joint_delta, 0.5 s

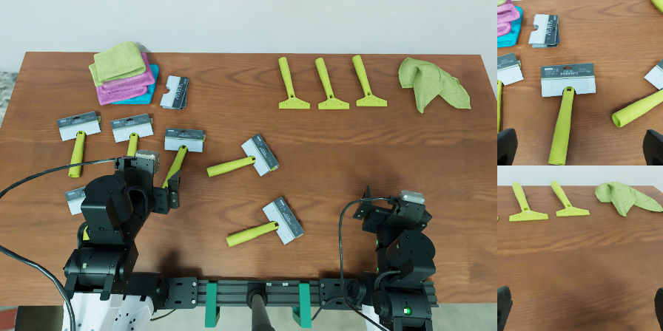R joints -3 2 7 -25 12 -1, 220 -299 162, 91 -26 -33, -25 -96 9, 95. L joints -3 37 31 -28 8 4, 258 224 206, 81 -14 -56, -17 -99 1, 81. Camera 64 34 794, 34 -1 -94, 0 -100 1

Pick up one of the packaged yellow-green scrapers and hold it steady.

L379794634506593700488
